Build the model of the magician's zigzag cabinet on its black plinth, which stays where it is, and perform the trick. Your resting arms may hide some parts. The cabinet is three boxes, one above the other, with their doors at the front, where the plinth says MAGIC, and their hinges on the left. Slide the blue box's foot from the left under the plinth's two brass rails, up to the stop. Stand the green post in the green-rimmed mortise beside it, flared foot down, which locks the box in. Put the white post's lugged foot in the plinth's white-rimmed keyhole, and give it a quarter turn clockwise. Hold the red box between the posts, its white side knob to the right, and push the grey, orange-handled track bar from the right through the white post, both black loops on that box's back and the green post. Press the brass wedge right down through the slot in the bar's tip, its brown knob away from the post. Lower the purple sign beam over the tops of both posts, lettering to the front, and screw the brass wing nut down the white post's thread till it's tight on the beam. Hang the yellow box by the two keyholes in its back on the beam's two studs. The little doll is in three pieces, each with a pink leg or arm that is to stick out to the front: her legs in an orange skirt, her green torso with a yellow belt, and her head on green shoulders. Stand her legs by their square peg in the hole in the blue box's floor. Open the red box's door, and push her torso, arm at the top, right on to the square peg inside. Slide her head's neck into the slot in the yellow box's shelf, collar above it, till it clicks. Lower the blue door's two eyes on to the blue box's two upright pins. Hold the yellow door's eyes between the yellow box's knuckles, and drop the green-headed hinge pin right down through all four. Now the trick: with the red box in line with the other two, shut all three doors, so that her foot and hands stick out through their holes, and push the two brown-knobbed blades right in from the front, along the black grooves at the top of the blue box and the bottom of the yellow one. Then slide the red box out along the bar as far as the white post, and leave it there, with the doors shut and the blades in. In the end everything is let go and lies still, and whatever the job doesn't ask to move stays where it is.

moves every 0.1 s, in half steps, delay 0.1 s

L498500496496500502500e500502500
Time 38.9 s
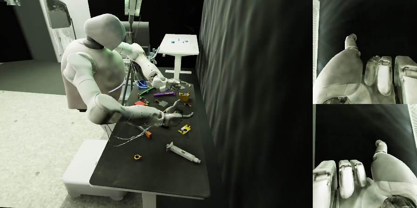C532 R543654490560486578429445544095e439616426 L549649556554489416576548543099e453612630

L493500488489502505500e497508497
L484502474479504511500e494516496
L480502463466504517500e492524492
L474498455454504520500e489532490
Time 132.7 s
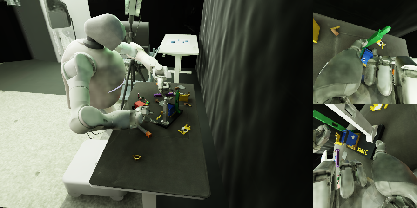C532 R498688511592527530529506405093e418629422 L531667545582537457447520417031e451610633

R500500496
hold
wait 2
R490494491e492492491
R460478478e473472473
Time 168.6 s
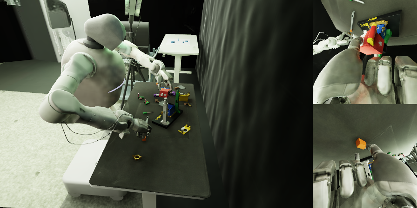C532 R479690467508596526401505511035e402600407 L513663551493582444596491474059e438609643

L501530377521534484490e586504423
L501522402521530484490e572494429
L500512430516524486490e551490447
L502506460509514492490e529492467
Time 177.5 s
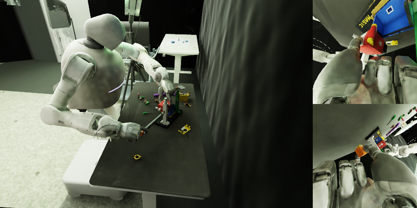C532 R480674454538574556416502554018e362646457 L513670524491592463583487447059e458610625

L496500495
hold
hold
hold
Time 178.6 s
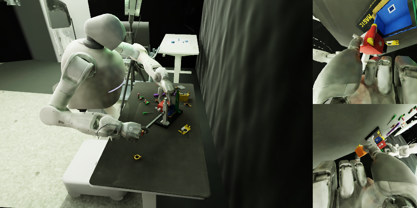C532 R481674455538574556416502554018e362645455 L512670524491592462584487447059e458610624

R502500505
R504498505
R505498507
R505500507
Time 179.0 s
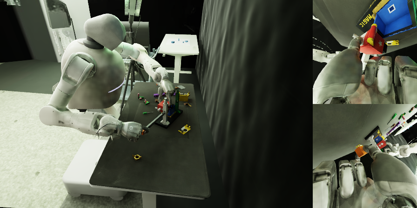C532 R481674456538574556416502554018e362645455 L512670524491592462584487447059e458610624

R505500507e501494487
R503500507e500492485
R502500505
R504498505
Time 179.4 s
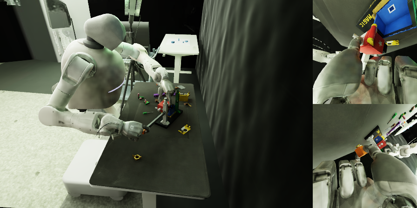C532 R482674457538574556416502554018e362644453 L512670524491592462584487447059e458610624

R505498507
R505500507
R503500507
R503500507
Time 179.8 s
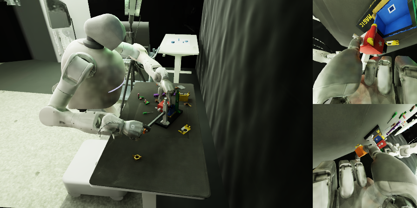C532 R483674459538573556416502554018e363645453 L512670524491592462584487447059e458610624

R505502507e501496488
R502500505e501494487
R502500504
R504500505
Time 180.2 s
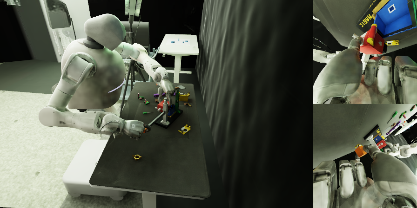C532 R484674460538574556416502554018e363644452 L512670524491592462584487447059e458610624

R505500507
R503500507
R503500507
R505500507
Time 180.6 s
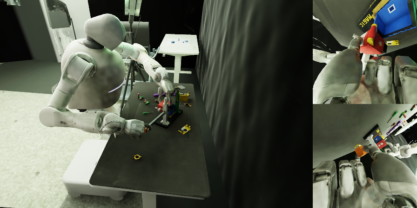C532 R485674461538573556416502554018e364645452 L512670524491592462584487447059e458610624

R504500505
R502500505
R503500507
R505500507e502496490
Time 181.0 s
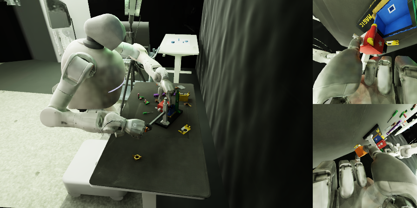C532 R485674462538574556416502554018e364645452 L512670524491592462584487447059e458610624

R505500507e503496488
R502500505
R502500505
R503500507
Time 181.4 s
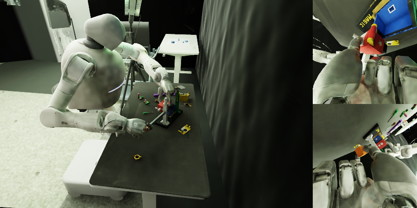C532 R486674463538574556416502555018e365645451 L512670524491592463584487447059e458610624

R500500500
R500500500
hold
hold
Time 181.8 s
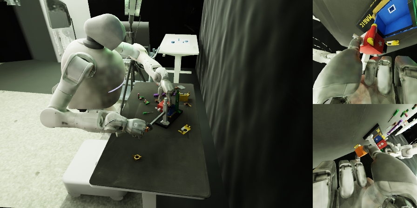C532 R486674463538574556416502555018e365645451 L512670524491592463584487447059e458610624

hold
R499498503498502501490
R499496503
R501498502
R502500504
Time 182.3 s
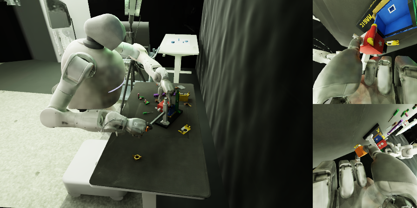C532 R486674463538574555417502555018e365645451 L512670524491592462584487447059e458610624

R503500507
R503500507
R504500505e504496489
R504498505e503496488
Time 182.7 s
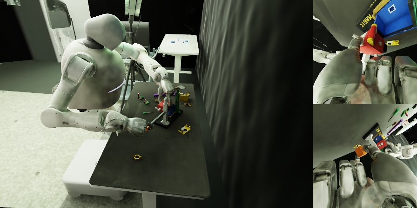C532 R487674464538574555417502555018e366645451 L512670524491592462584487447059e458610624

R502498505
R503500507
R505500507
R503500507
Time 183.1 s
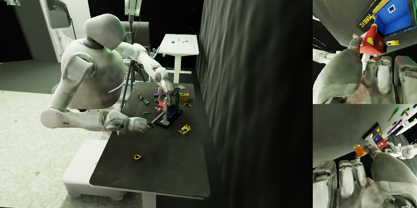C532 R488674466538574555417502555018e366645450 L512670524491592462584487447059e458610624

R503498507
R502498505
R502500505
R503500507
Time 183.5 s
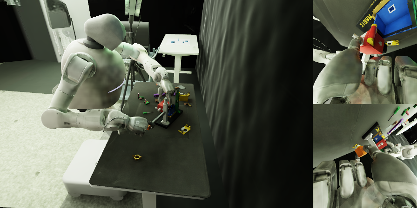C532 R489674467538574555417502555018e367645450 L512670524491592462584487447059e458610624

R503500507e504498489
R503500507e504496489
R504498505
R504498505
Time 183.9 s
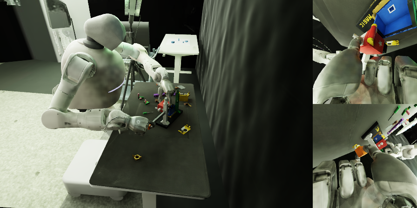C532 R489674468538574555417502555018e368645449 L512670524491592462584487447059e458610624

R503500507
R503500507
R503498507
R503500507
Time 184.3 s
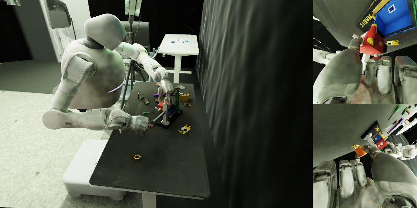C532 R490674469538574555417502555018e369646449 L512670524491592462584487447059e458610624

R502500505
R502500505
R503500507e505498491
R503498507e506498489
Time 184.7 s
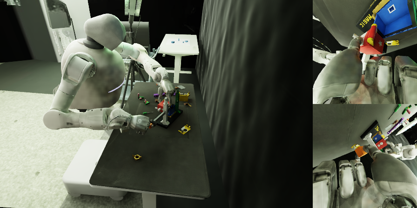C532 R491674470538574555417502555018e369646449 L512670524491592462584487447059e458610624

R502498505
R502500505
R503500507
R503500507
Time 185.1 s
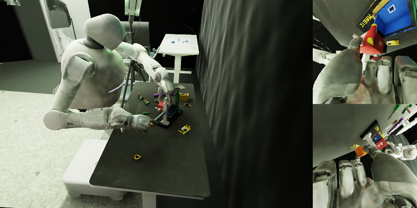C532 R492674472538574555417502555018e370646448 L512670524491592462584487447059e458610624

R503500507
R503498507
R503498507
R503500507
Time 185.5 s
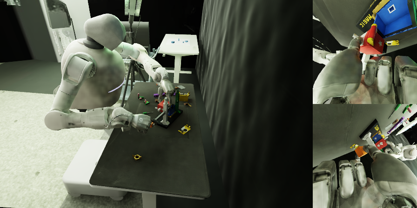C532 R493674473538574555417502555018e371647448 L512670524491592462584487447059e458610624

R503500507
R502498505e507498490
R502498505e506496489
R503500507
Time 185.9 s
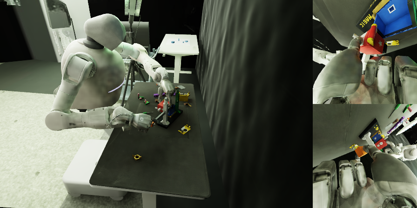C532 R493674474538574555417502555018e372647448 L512670524491592463584487447059e458610624

R503500507
R503500507
R503498507
R503498507
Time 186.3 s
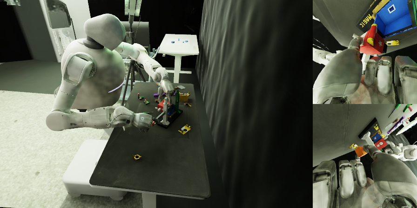C532 R494674475538574555417502555018e373647447 L512670524491592462584487447059e458610624

R502500505
R502500505
R503498507
R503498507
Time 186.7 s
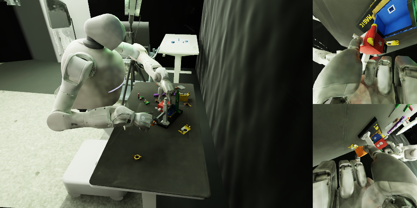C532 R495674476539574555417502555018e374648448 L513670524491592463584487447059e458610624

R500500500
R500500500
hold
hold
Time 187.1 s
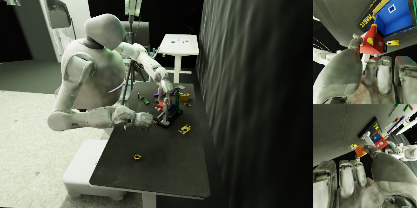C532 R495674477538574555417502555017e374648448 L512670524491592463584487447059e458610624

hold
L500500500501502502521
L500500500501502502521
L500500500500500500518
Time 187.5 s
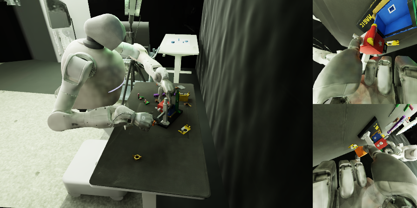C532 R495674477538574555417502555017e374648448 L512670524490592463583487446066e459610624

hold
hold
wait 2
L503466507
L505432515
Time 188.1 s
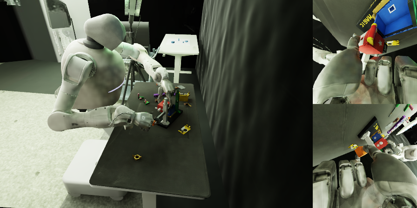C532 R495674477538574555417502555017e374648448 L512669524490592463583487446074e459609625

L505456511
L502492504
hold
hold
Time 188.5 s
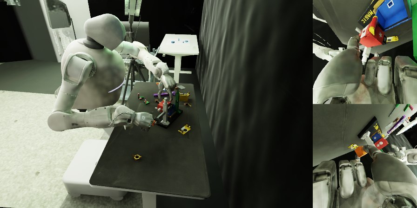C532 R495674477538574555417502555017e374648448 L513661525490592463583487446074e457606628

L498506516494496507500e490504511
L494514555482486523500e465510535
L493516599466476537500e439512560
L496510626460470537500e425506568
L498502625464470529500e428498560
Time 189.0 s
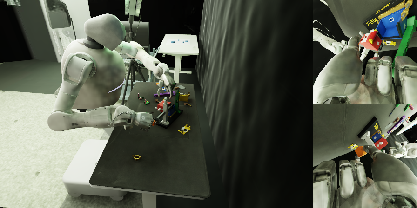C532 R495674477538574555417502555017e374648448 L512663540479580444591495459074e450608635

L500500585478478514500e451494539
L502500534492492506500e482496514
L501498506
hold
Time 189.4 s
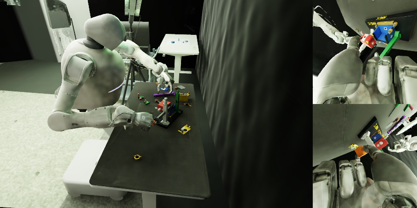C532 R495674477538574555417502555017e374648448 L512662554478569431595500470074e441608642

hold
hold
L509502500e503506497
L532506499501500497500e514518481
L552512495e524532465
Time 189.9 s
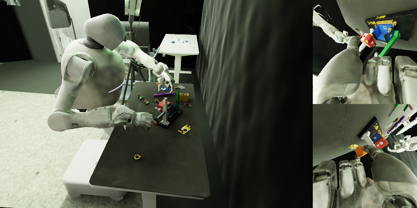C532 R495674477538574555417502555017e374648448 L514663554479569431596500470074e442609641

L559516494e529538457
L549516496e524534459
L528512494499500503500e514524472
L509506496e506510489
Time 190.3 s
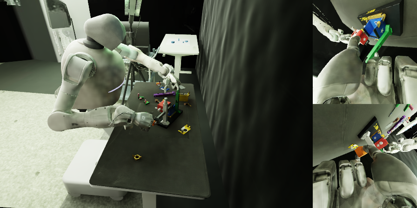C532 R495674477538574555417502555017e374648448 L525665554479570431596500470075e447615634

hold
hold
hold
hold
L500500500500500500518
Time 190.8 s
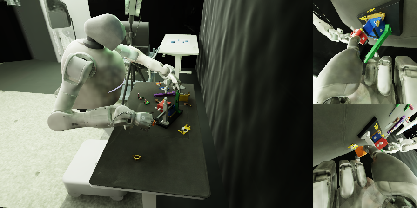C532 R495674477538574555417502555017e374648448 L526666553478569431596500471075e447616632

L500500500500500500518
L500500500500500500509
hold
hold
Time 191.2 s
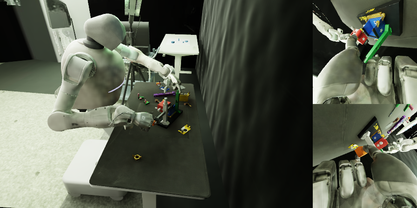C532 R495674477538574555417502555017e374648448 L526666553478569431596500471092e447616632

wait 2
L498502496
L498502495
L498502495
L498504495
L498504495
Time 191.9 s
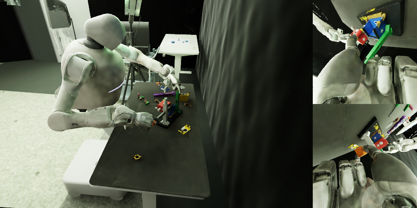C532 R495674477538574555417502555017e374648448 L525666553478569431596501470092e447617632

L499502494
L499502494
L498502495
L498502495
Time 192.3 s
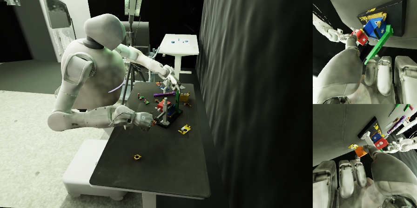C532 R495674477538574555417502555017e374648448 L525667551478569431596501470092e447617632

L498502495
L498500495
L498500495
L498502495
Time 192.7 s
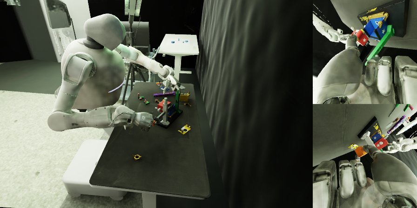C532 R495674477538574555417502555017e374648448 L524667550478569431595501470092e447617632

L498502495
L497500493
L498500495
hold
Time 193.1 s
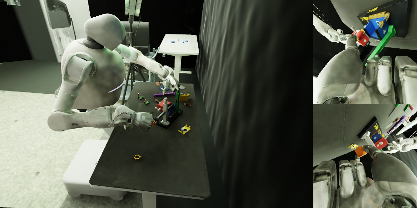C532 R495674477538574555417502555017e374648448 L523667549478569431596500470092e447617632

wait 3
R502500504
R502500505
R502500505
R503500507499502498490
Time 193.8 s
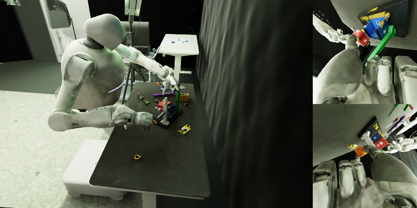C532 R496674477539574555417502555017e375648448 L523667549478569431596500471092e447618632

R503500507
R502500505e505498491
R502500505e504496489
R502500505
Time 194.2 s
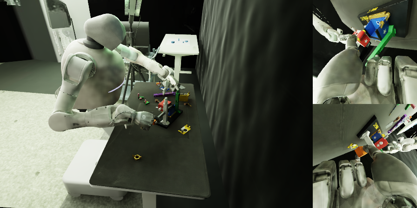C532 R496674479540574554417503556017e375648448 L523667549478569431596500471092e447618632

R502500504
R504500505
R505500507
R502500505
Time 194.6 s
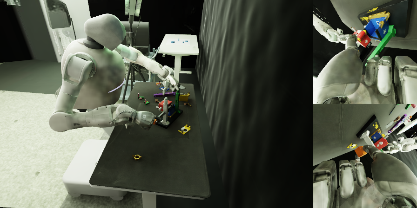C532 R497674480540574554417503556017e376649448 L523667549478569431596500471092e447618632

R502500505
R505500507
R505500507
R502500505
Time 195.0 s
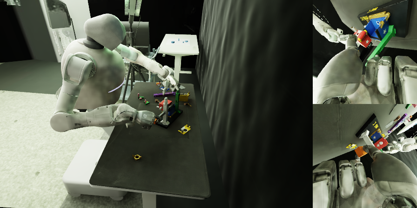C532 R498674481540574554417503556017e377649448 L523667549478569431596500471092e447618632

R502500505
R505500507
R505500507
R503500507
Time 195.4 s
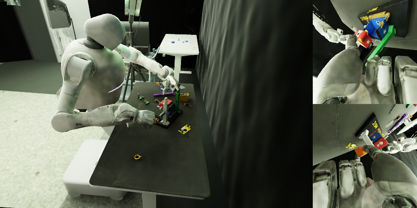C532 R499674482540574554417503556017e378650449 L523667549478569431596500471092e447618632

R502500505
R502500504
R504500505
R505500507
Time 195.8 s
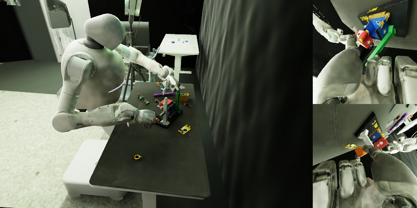C532 R499674483540574554417503556017e378650449 L523667549478569431596500471092e447618632

R502500505
R502500505
R505500507
R505500507
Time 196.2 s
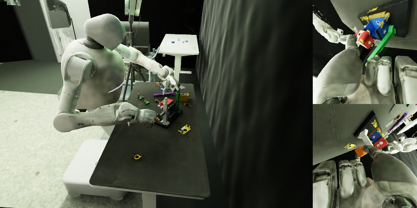C532 R500674485540574554417503556017e379651450 L523667549478569431596500471092e447618632

R502500505
R502500505
R505500507
R505500507
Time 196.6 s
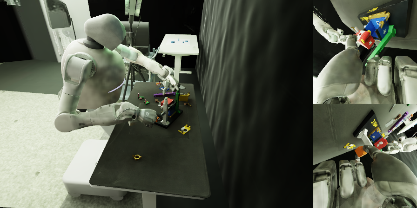C532 R501674486540574554417503556017e380651450 L523667549478569431596500471092e447618632

R503500507
R503500507
R502500504
R502500504
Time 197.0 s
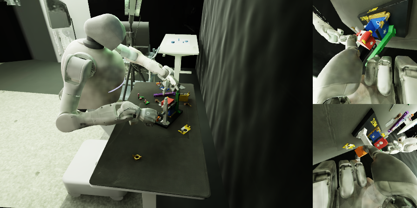C532 R502674487540574554417503556017e382652451 L523667549478569431596500471092e447618632

R504502505
R505502507
R503500507
R503500507
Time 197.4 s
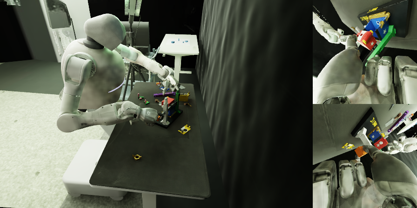C532 R502674488540574554417503556017e382652452 L523667549478569431596500471092e447618632

R503500507
R502500505
R504500505
R505500507
